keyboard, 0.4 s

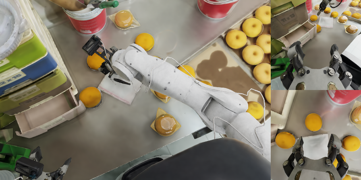R -112 917 391, -41 83 38, 61 -5 79, 89. L -259 823 26, 27 40 88, 95 1 -30, 91. Camera 1001, 0 96 28, 100 0 0

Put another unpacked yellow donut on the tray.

R> a29 f4 w15 e2
